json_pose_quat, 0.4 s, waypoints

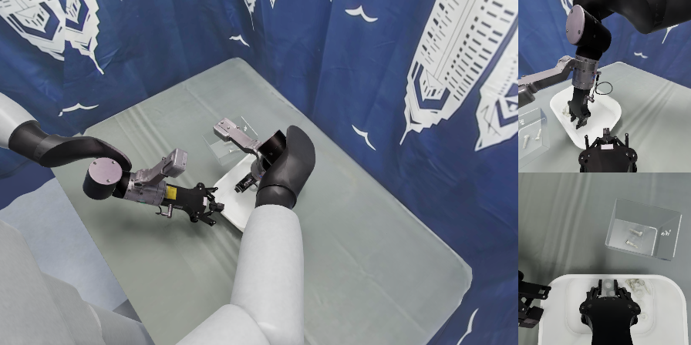R 481 103 20, -6 43 -90, 99 12 0, 28. L 373 63 76, 66 -54 -53, -63 -77 0, 0. Camera 235 -243 754, 34 40 -85, 76 -65 0
{"right": {"position": [0.481, 0.103, 0.020], "rotation": [0.167, -0.646, -0.731, -0.145], "gripper": 0.028}, "left": {"position": [0.373, 0.063, 0.076], "rotation": [0.162, 0.824, -0.294, 0.456], "gripper": 0.000}}

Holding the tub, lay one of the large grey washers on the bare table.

{"right": {"position": [0.483, 0.041, 0.092], "rotation": [0.165, -0.653, -0.724, -0.148], "gripper": 0.021}}
